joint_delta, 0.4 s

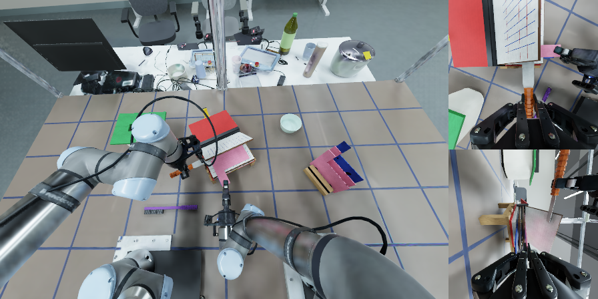R joints 148 -65 132 -69 146 88, 333 -11 117, 100 2 0, 0 1 100, 3. L joints -103 -84 -117 -69 89 53, 378 149 206, 0 0 -100, -91 -41 0, 21. Camera 181 -34 810, 42 3 -91, -2 -100 -5

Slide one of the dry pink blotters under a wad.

R495503492504494502497 L500500500500500500479
